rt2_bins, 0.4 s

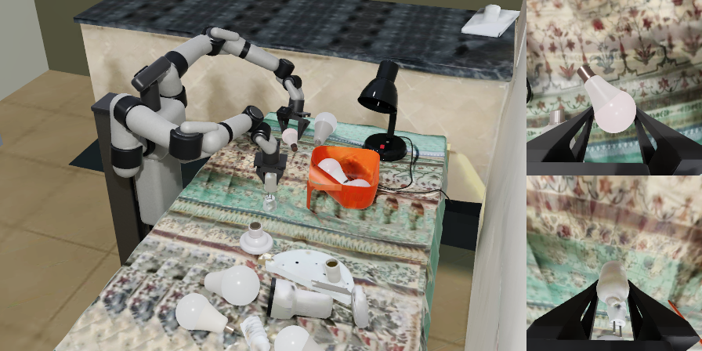R 355 73 43, -2 9 -100, 98 22 0, 40. L 323 393 33, -1 -37 -93, -98 18 -6, 61. Camera 888 -1449 1169, -28 77 -56, 94 34 0

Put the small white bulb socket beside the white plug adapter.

0 128 128 128 128 128 128 87 128 128 127 128 128 128 39
